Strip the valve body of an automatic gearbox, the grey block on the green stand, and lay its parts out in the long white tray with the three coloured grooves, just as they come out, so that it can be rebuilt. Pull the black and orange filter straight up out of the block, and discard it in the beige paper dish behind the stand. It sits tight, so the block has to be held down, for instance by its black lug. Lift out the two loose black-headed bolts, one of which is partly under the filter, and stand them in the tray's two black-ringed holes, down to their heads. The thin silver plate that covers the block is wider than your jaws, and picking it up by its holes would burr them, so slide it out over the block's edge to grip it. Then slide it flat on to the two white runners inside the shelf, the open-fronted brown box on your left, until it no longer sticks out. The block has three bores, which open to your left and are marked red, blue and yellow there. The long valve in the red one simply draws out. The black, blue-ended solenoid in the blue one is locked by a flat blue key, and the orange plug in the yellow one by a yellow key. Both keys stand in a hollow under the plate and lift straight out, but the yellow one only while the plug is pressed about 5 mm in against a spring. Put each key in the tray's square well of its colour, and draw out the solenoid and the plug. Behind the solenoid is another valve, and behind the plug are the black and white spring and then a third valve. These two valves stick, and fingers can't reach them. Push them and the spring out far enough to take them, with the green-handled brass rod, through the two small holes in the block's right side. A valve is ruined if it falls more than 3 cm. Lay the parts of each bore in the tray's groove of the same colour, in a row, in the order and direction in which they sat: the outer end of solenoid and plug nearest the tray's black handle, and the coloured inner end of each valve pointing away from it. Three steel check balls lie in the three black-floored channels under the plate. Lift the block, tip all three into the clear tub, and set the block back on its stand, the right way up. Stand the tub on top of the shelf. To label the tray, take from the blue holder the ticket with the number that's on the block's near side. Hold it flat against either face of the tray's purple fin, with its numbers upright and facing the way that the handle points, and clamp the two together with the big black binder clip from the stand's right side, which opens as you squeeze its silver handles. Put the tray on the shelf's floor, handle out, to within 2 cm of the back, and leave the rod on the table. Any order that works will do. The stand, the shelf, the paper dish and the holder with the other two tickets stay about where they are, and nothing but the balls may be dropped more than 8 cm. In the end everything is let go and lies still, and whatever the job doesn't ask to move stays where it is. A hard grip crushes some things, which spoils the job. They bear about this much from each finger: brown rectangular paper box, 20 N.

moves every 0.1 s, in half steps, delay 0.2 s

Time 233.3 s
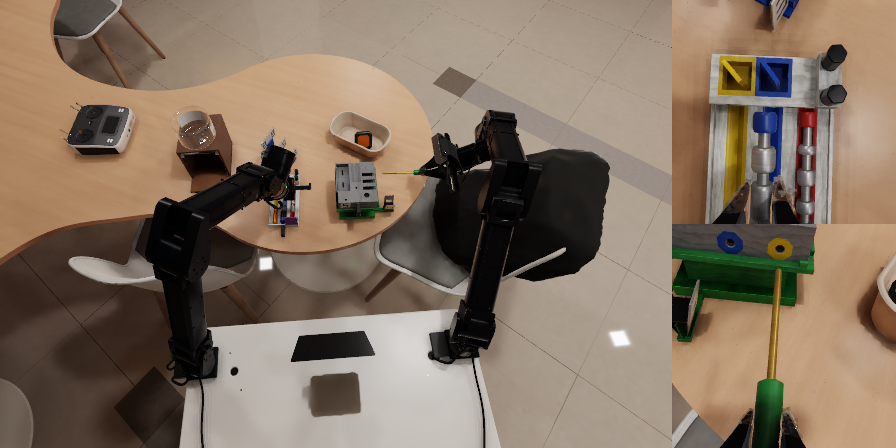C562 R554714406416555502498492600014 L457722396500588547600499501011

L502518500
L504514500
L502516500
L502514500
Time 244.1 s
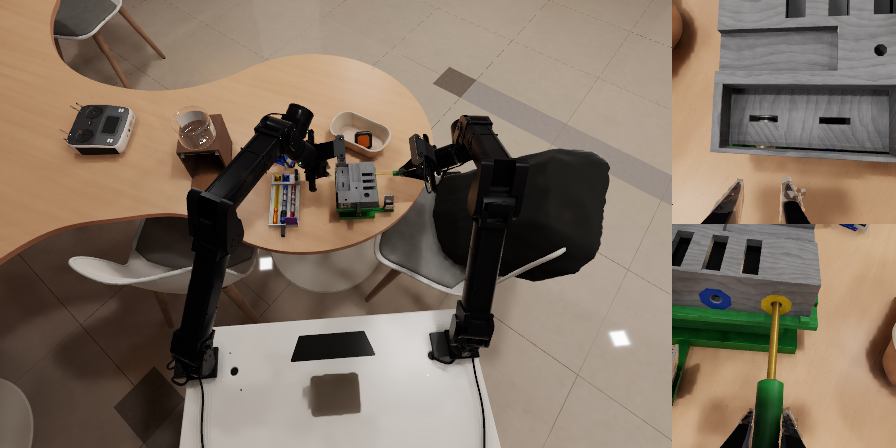C562 R539714405416554502497493600014 L490708403550585516503516401020

R486500499
R490500499
hold
hold
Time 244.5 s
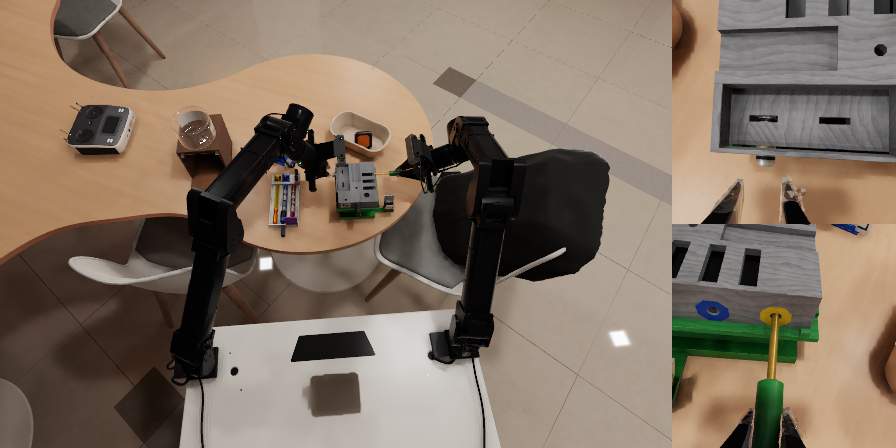C562 R536714405416554502498493600014 L490708403550585516503516401020

hold
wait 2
L504510502
L510516505
L510518505
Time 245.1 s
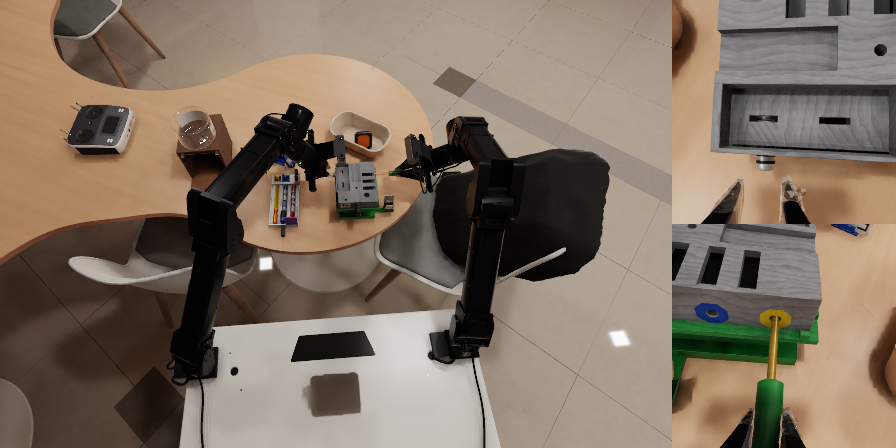C562 R536714405416554502498493600014 L490709403550585516503517401020

L510518503
L510514505
L510516505
L510518503
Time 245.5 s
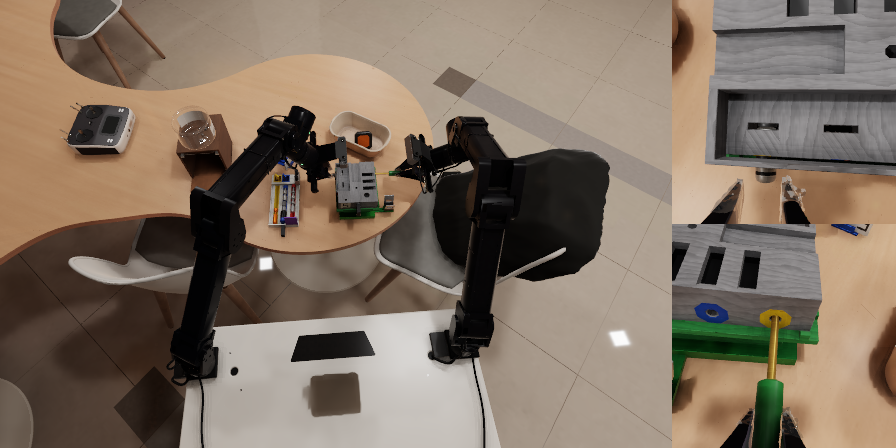C562 R536714405416554502498493600014 L492711403550585516502517401020

L510514505
L506510504
L502508502
hold
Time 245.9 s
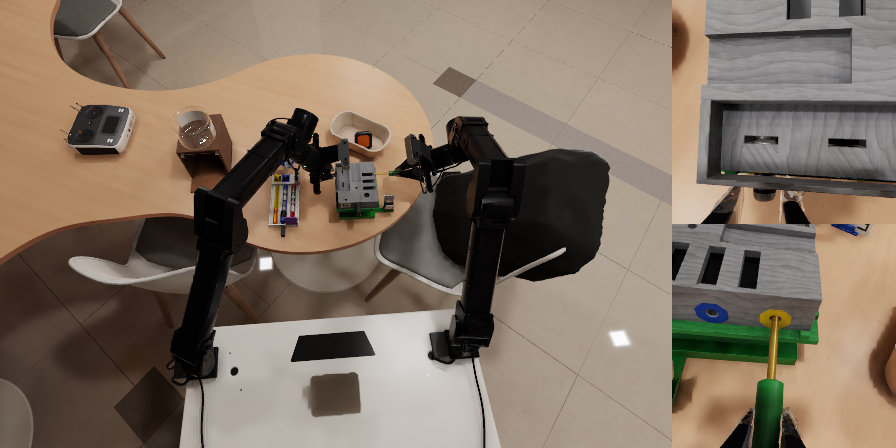C562 R536714405416554502498493600014 L493714404550585515502516401020

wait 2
L500500502500498500495
L500500502500498500495
L500502500500498500494
L500502500500500502495
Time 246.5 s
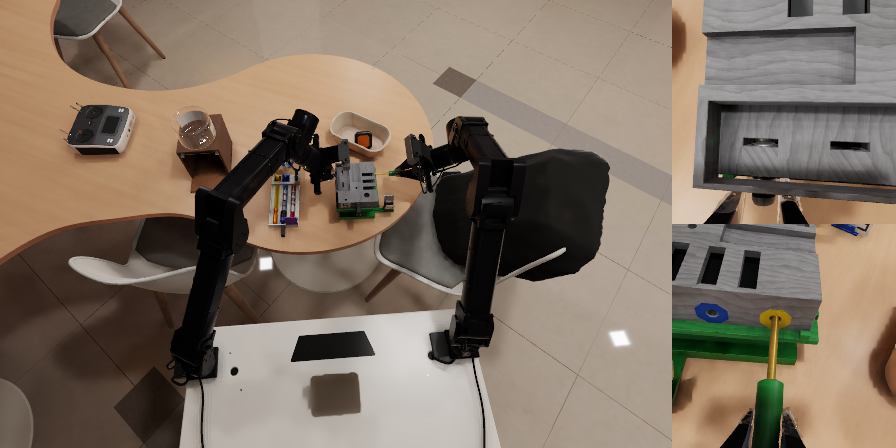C562 R536714405416554502498493600014 L493714404550585516503516401016

L500500500500500502495
L500498500500500500495
L500500500500500500495
L500500500500500500495
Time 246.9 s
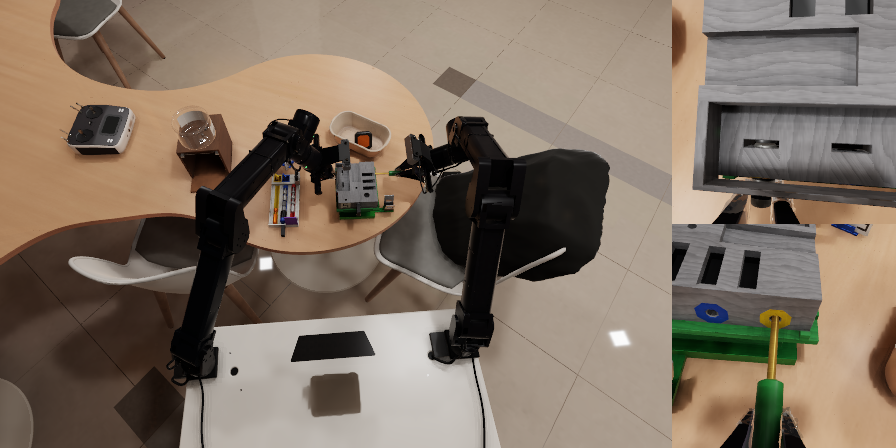C562 R536714405416554502498493600014 L493714404549585516503516401011

L500500500500500500507
hold
hold
hold
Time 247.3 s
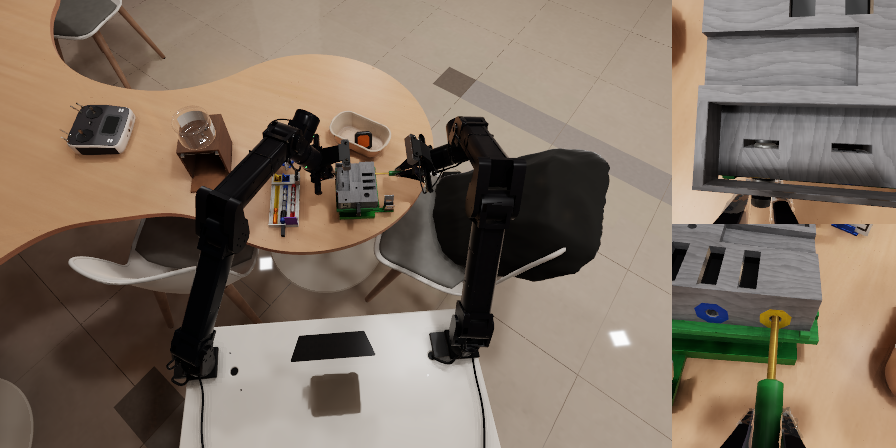C562 R536714405416554502498493600014 L493714404549585516503516401011

hold
L492500499
L486498501
L482498498
L478500498
L480498498
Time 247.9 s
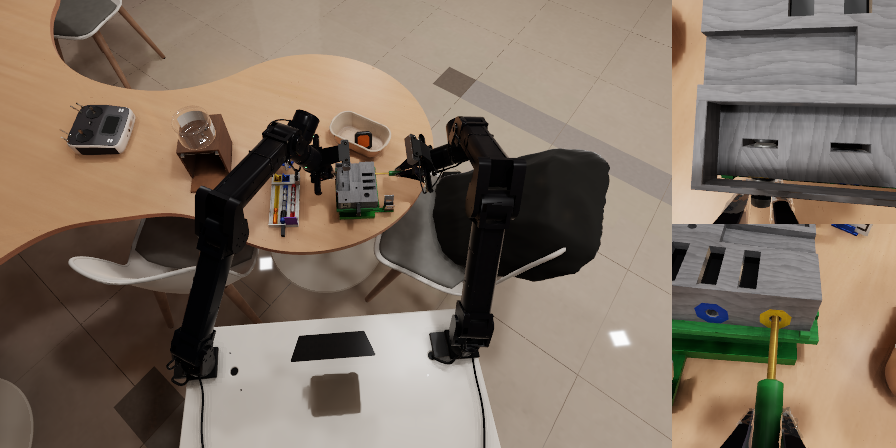C562 R536714405416554502498493600014 L492715404550585516503516401011

L482498498
L482498498
L484498499
L490496499
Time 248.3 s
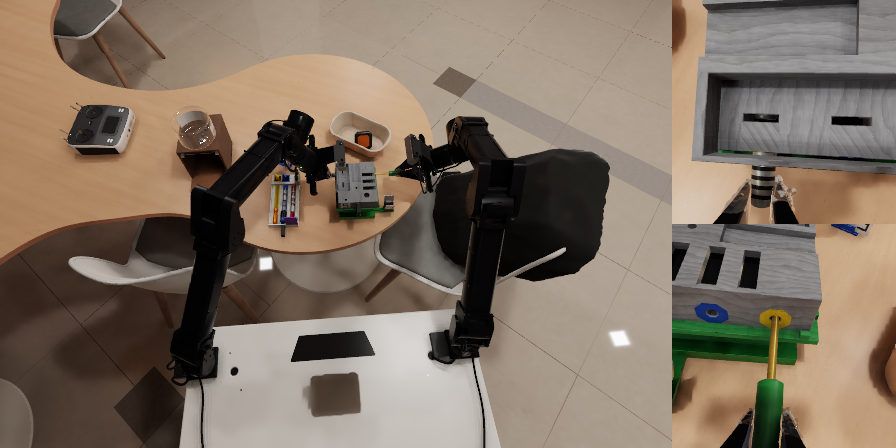C562 R536714405416554502498493600014 L489715404549586515503516401011

L496492500
L500490500
L500490498
L500490500
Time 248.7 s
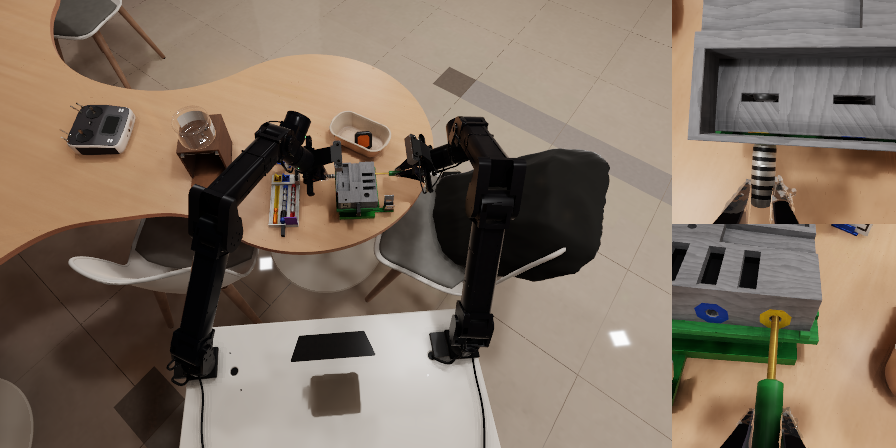C562 R536714405416554502498493600014 L488716404549586515503515401011

L500490500
L500494500
L500494498
hold
hold
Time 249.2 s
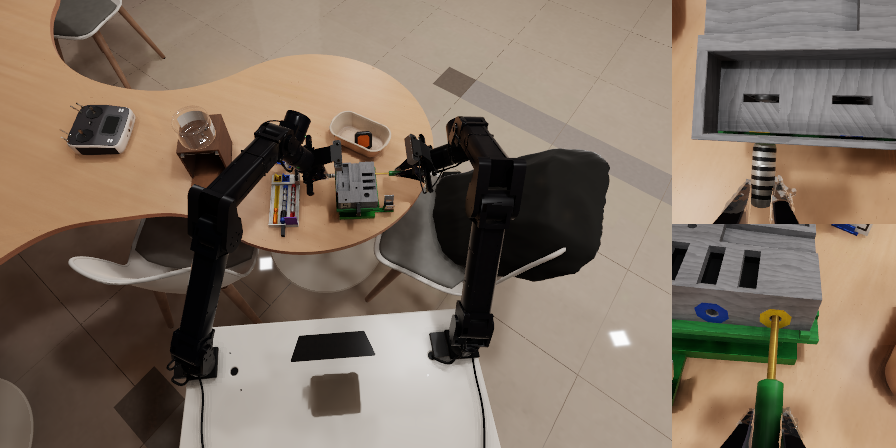C562 R537714405416554502498493600014 L488714404549586516503517401011

hold
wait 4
L484496503500494500500
L467490505500490498500
L460486517498476496500
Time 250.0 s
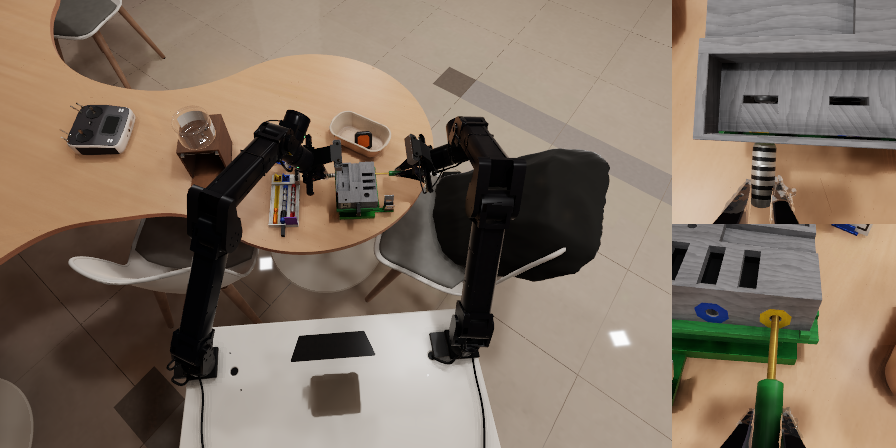C562 R537714405416554502498493600014 L487715403549586515503516401011

L464484523499464494500
L468486523497458494500
L468486525497456494500
L466486527497454494500
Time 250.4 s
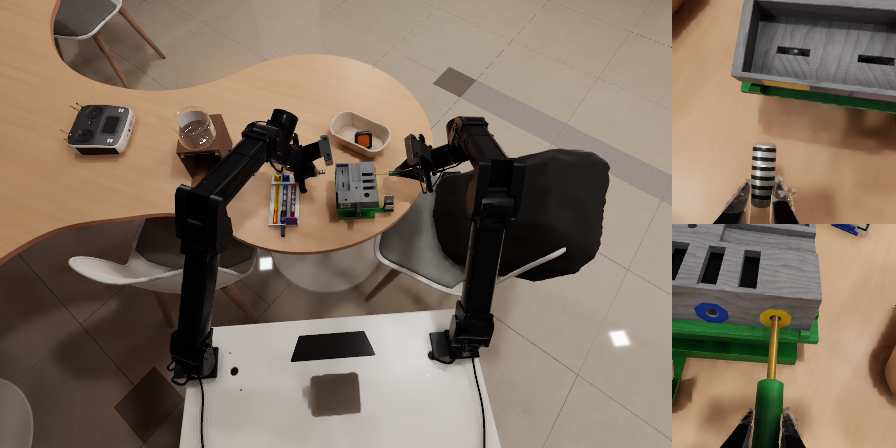C562 R537714405416554502498493600014 L480712405549585522521513403011

L461488529496452496500
L462490525496452496500
L464492519496452496500
L463494511496452496500
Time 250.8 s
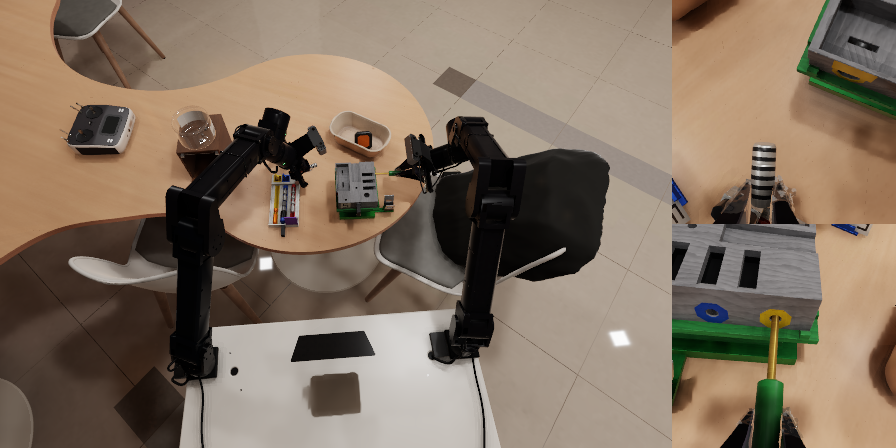C562 R537714405416554502498493600014 L475710408544584531546509412011

L463496509497452494500
L464500503497452494500
L464504499497452494500
L465508491498452496500
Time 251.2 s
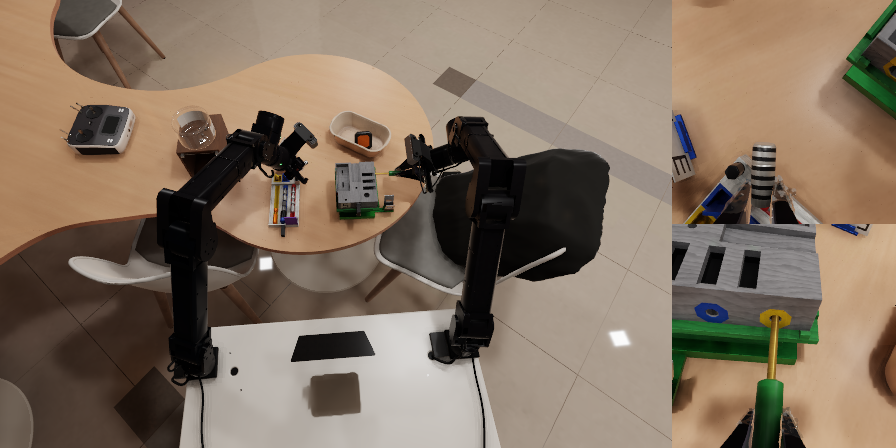C562 R537714405416554502498493600014 L469710408537584539568503427011

L465510487498452496500
L465514483499452494500
L466516477499452494500
L468518471499452494500
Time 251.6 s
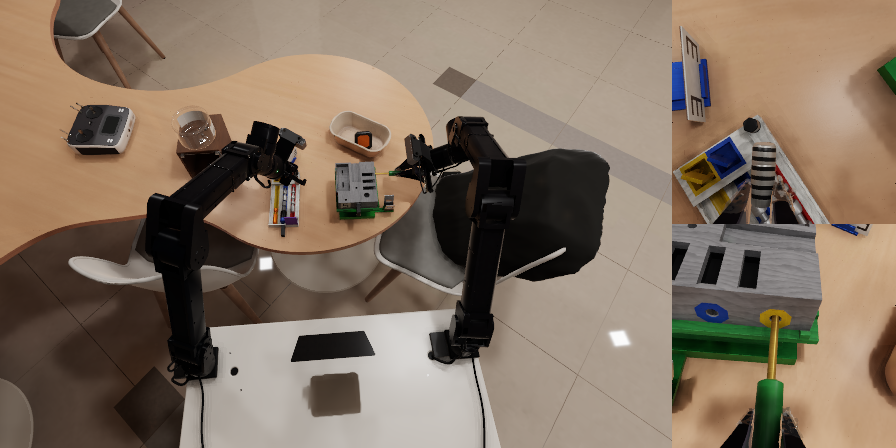C562 R537714405416554502498493600014 L461713402527585545587498451011

L471520467498452496500
L472520470498456496500
L474518476500462496500
L475512482502468496500
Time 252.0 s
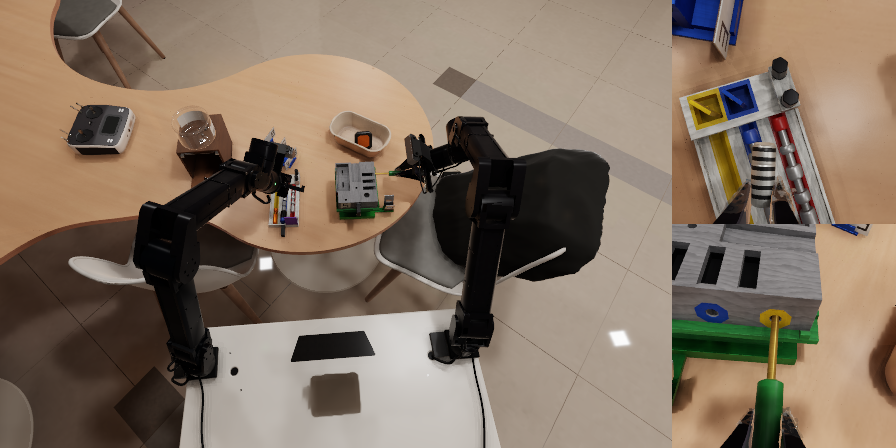C562 R537714405416554502498493600014 L457718394518586547597494475011

L484504495502478500500
L488504497502482500500
L487506493502482500500
L485508493502482500500
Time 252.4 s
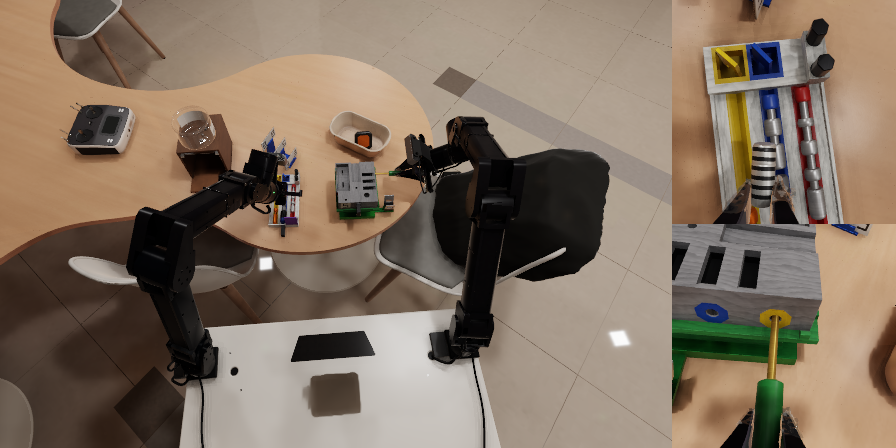C562 R537714405416554502498493600014 L455719392514586548599492486011

L486504495502482502500
L488504499502486502500
L488504497502486502500
L486506495502486502500
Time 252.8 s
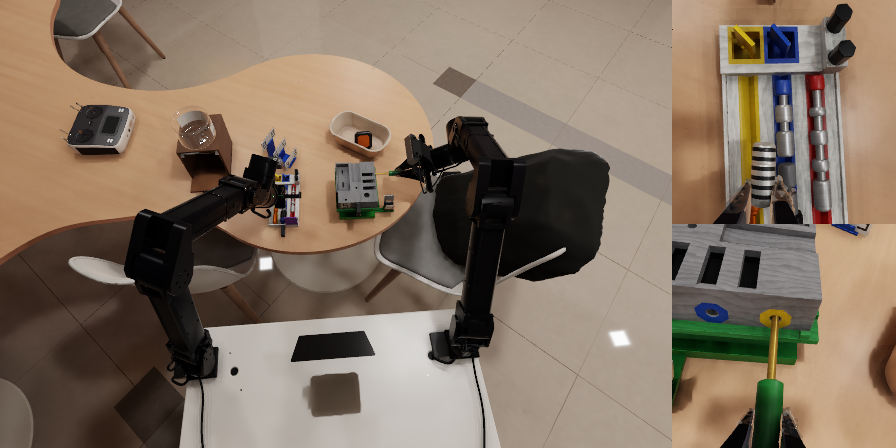C562 R537714405416554502498493600014 L454720389511587549599491493011

L488504497502486502500
L492502501504490502500
L494500505504494502500
L493498507504496502500
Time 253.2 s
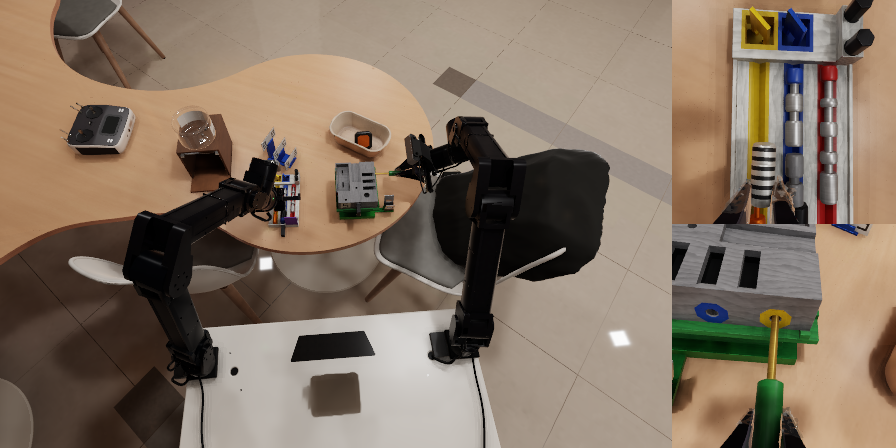C562 R537714405416554502498493600014 L453721387509587548600491499011

L493498507504496502500
L493498507504496502500
L496500506
L496500502
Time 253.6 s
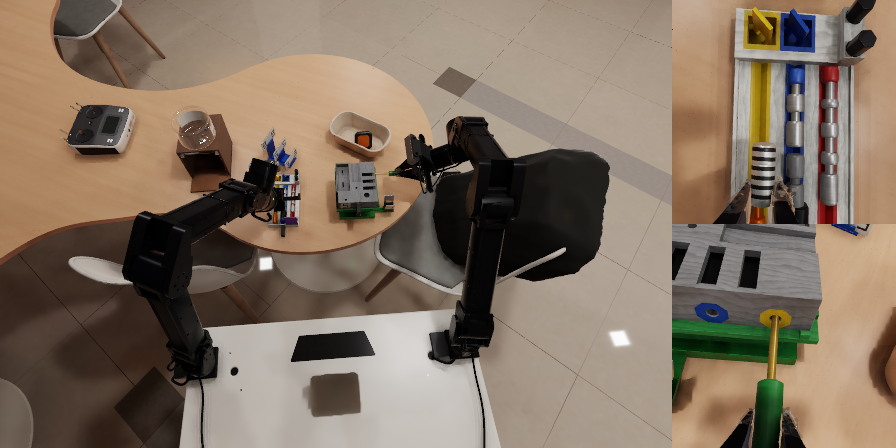C562 R537714405416554502498493600014 L452721388508587549600491499011

hold
hold
hold
hold
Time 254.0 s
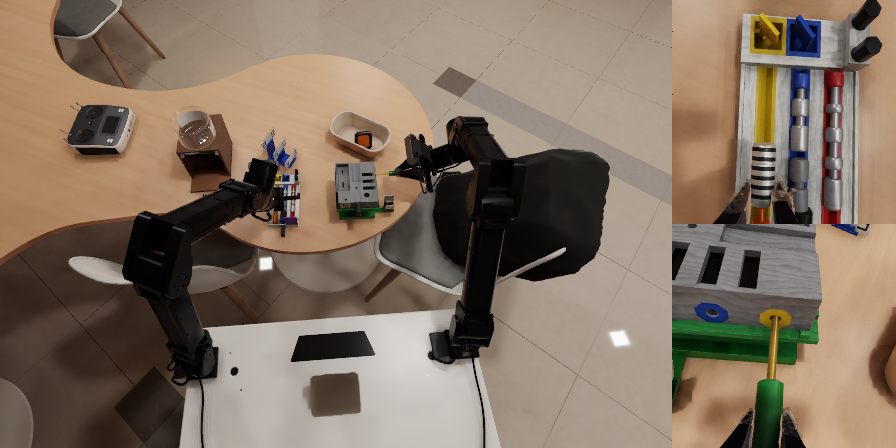C562 R537714405416554502498493600014 L452721388507586550600492500011

L500512504
L501524508
L501522508
L500524504
L500522504
L500524504
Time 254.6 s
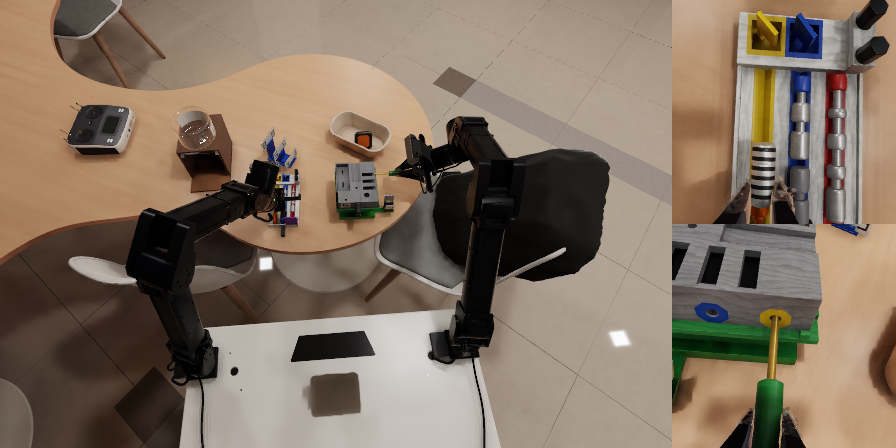C562 R537714405416554502498493600014 L452724389507586551600491500011

L500516502
L500516500
L500518498
L500516498
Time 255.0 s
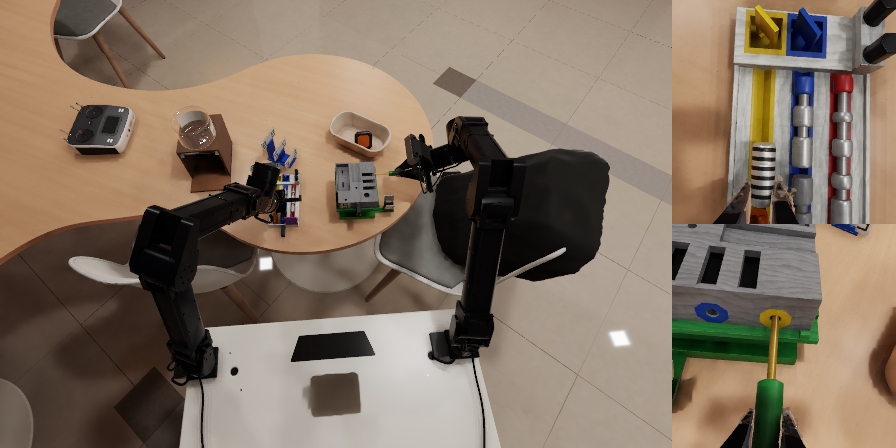C562 R537714405416554502498493600014 L452726390507586551600491500011

L501512494
L499510490
L499508492
hold
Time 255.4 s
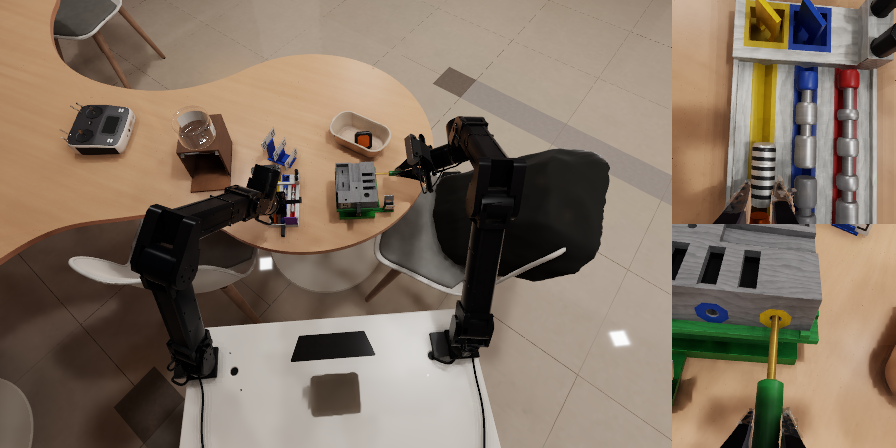C562 R537714405416554502498493600014 L452729389507586550600492500011

hold
hold
L500500500500500500514
L500500500500500500507
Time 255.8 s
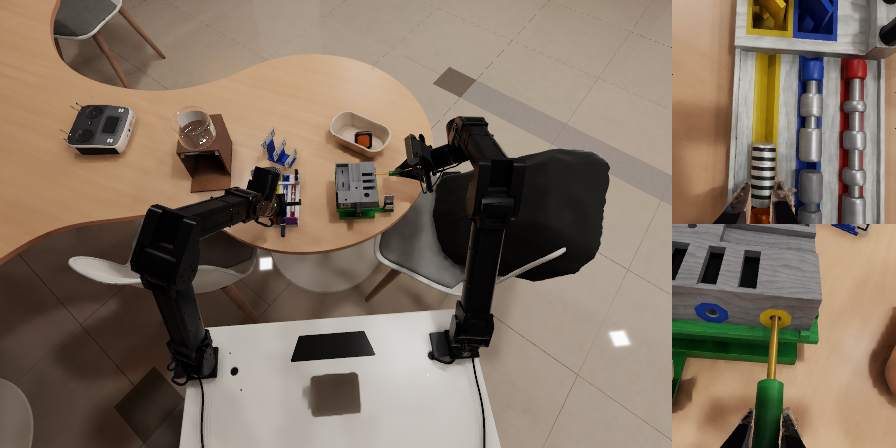C562 R537714405416554502498493600014 L452729389507586550600492500013

hold
hold
hold
hold
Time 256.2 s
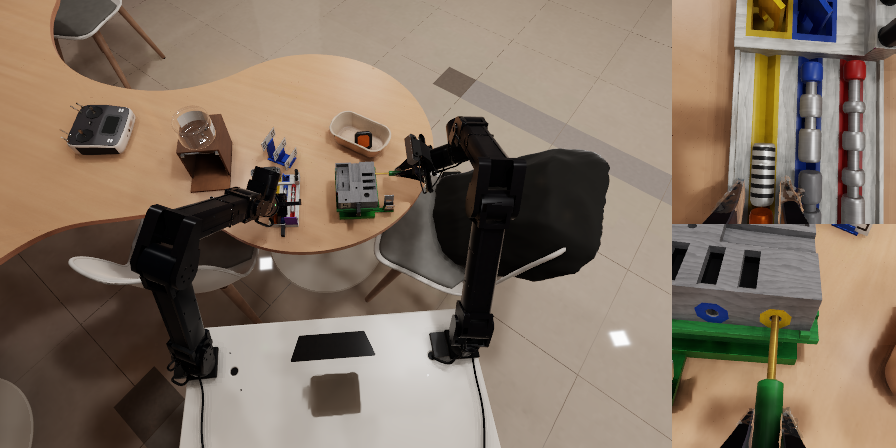C562 R537714405416554502498493600014 L452729389507586550600492500019

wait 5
L499484492
L499468484
L505452488500508502500
L515446493500518504500
L528440502501530506500
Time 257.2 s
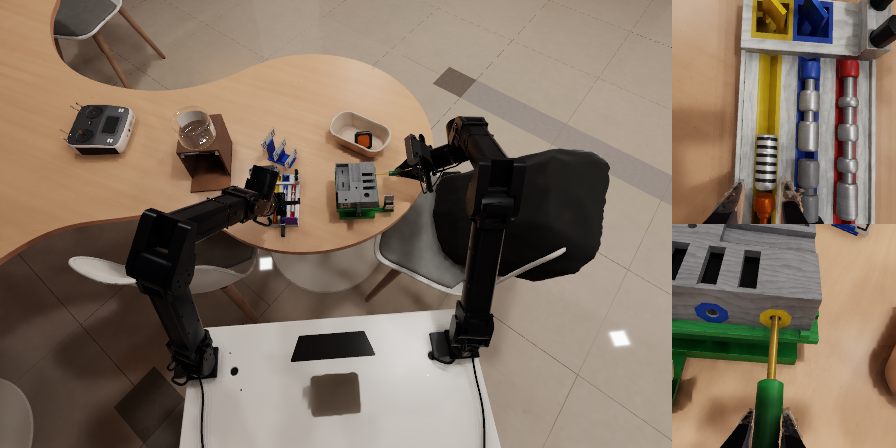C562 R537714405416554502498493600014 L452723387507586550600492499019

L538438507503540506500
L541438512503546506500
L539438511501546506500
L541438510503546506500
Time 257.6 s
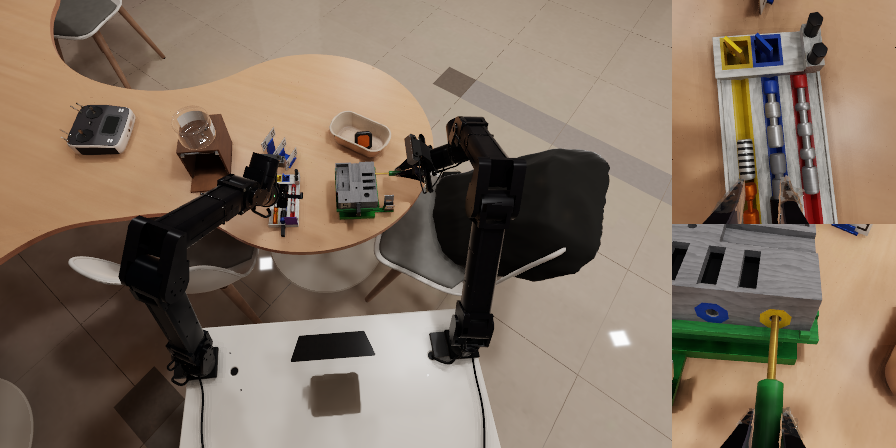C562 R537714405416554502498493600014 L457712389514585550598496480019

L542446508501546506500
L542456508501546508500
L542462508501546508500
L542472508501546508500
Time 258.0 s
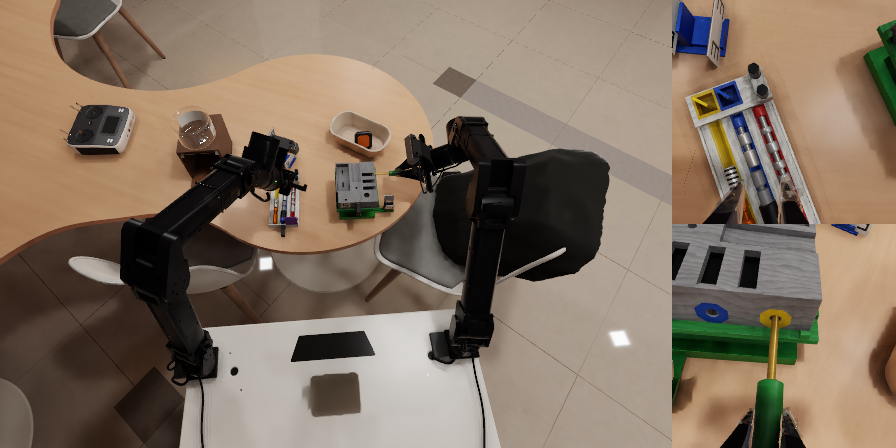C562 R537714405416554502498493600014 L463700392524584549589501455019

L541478510501546506500
L541488510501546506500
L542492508501546506500
L544502508501548506500
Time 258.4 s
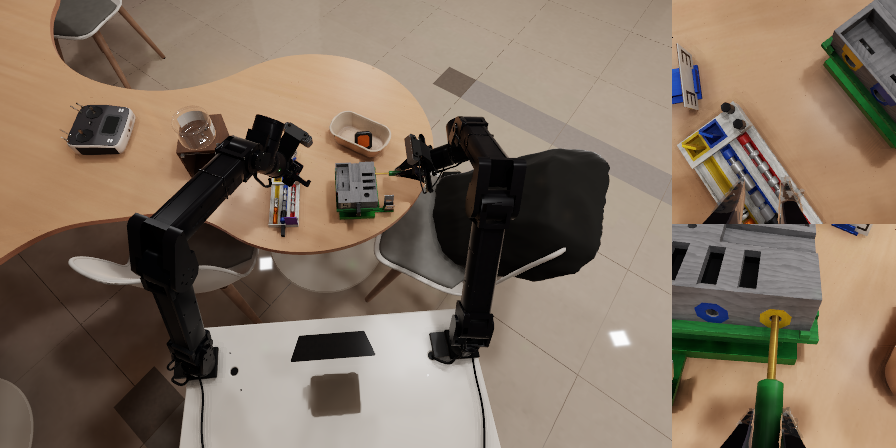C562 R537714405416554502498493600014 L470695395532584543575506434019

L544510508503548506500
L544520508503548506500
L543524510503546506500
L543530510504546504500
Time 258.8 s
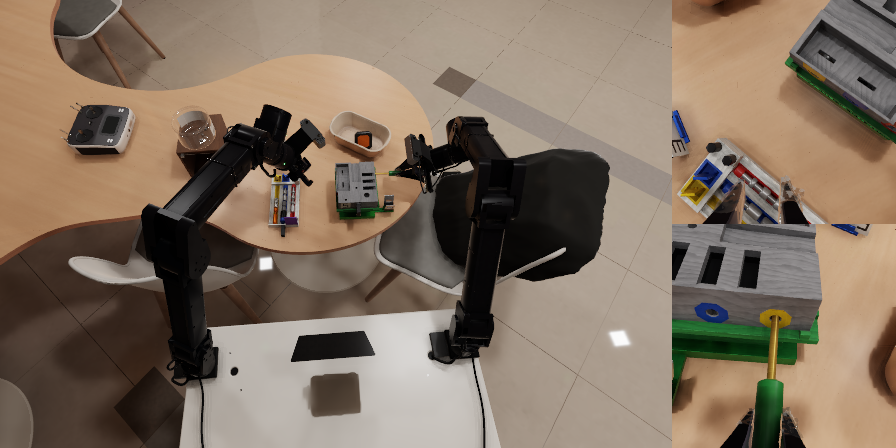C562 R537714405416554502498493600014 L476696398538585536554511416019

L544536508502546504500
L530524503500532502500
L528522500500530502500
L528518502502530500500
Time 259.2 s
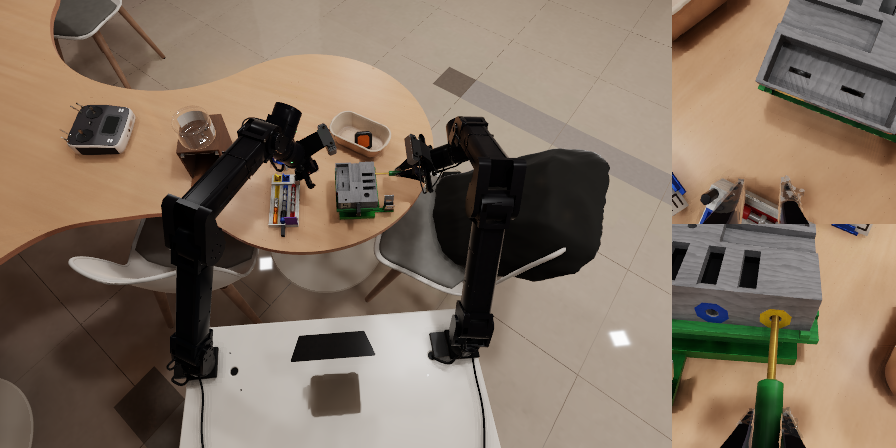C562 R537714405416554502498493600014 L482702401542587527532514406019

L530522503502530500500
L522516498500520500500
L520510498500516498500
L520510498498516498500
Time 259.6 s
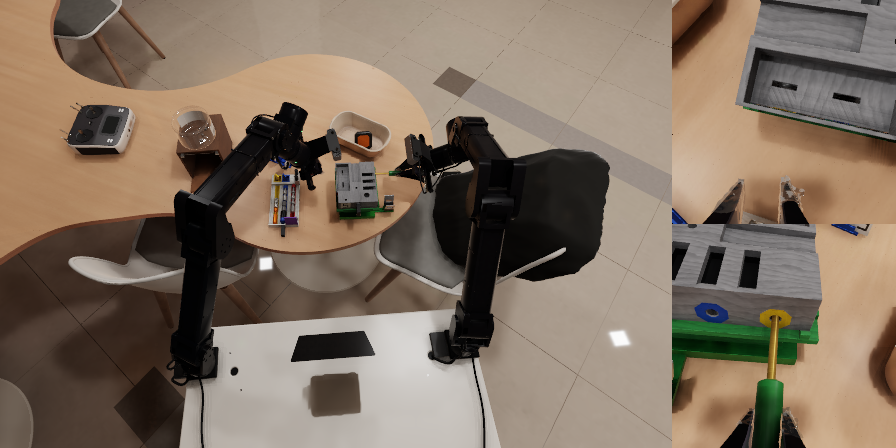C562 R537714405416554502498493600014 L485705402544587523519516403019

L520514500498518498500
L518516498498518500500
L516508495498514498500
L516508495498514498504
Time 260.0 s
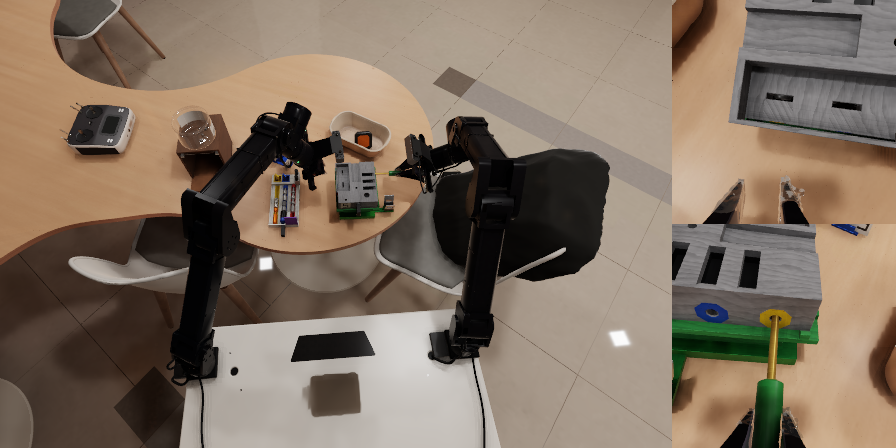C562 R537714405416554502498493600014 L487707403544587520511517402019

L518508496498514498500
L514510495498512498500
L513506493498508498500
L511500493498506496500
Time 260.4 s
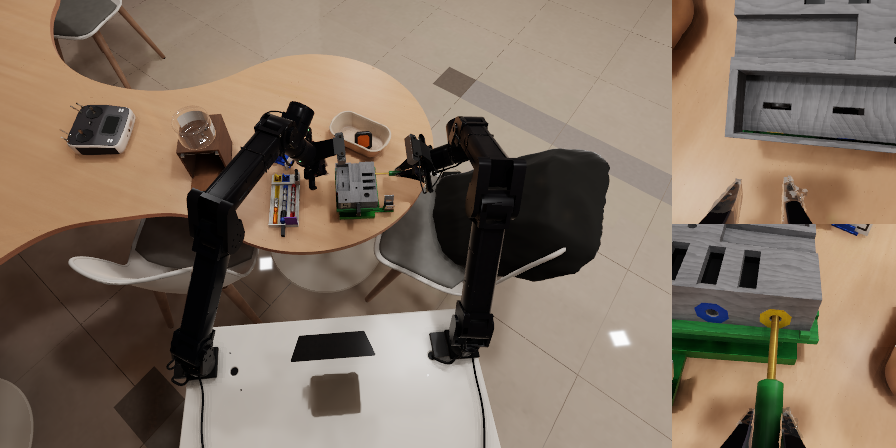C562 R537714405416554502498493600014 L489708404545588518505518402022

L508500495498504496500
L508500495496504496500
L508500495496504496500
L506502495
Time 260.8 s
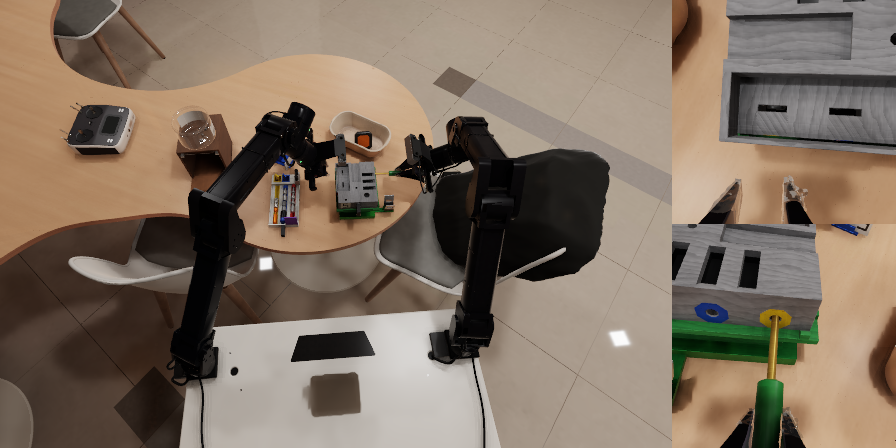C562 R537714405416554502498493600014 L489708404545587518504518402022

L502502496
hold
hold
R492500501
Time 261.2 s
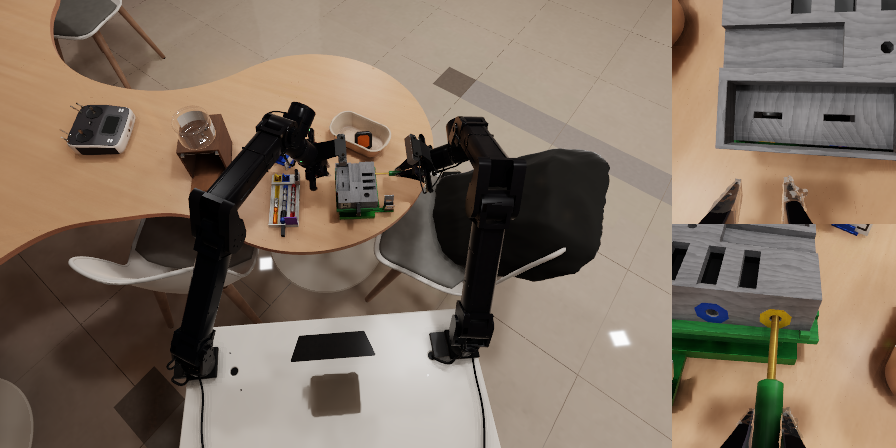C562 R537714405416554502498493600014 L490708403547587516503517401022

R482500500
R476500500
R474500500
R484500501
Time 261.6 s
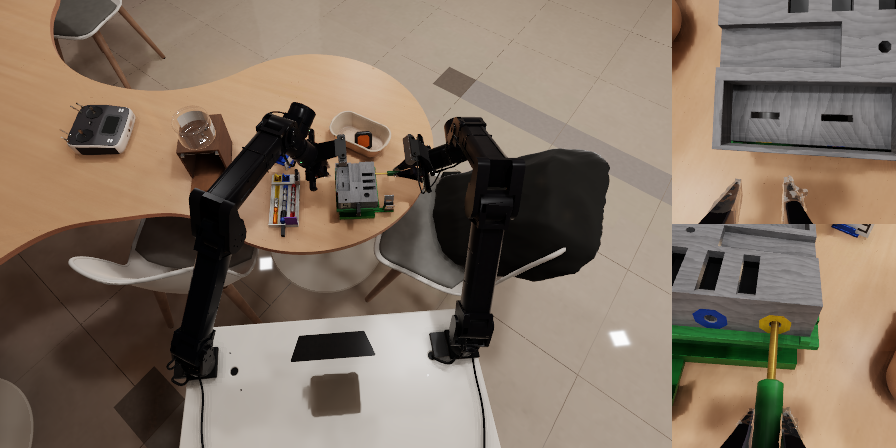C562 R534714405416554502497493600014 L490708403547587516503516401022

R488500501
R488500501
R484500501
R488500501
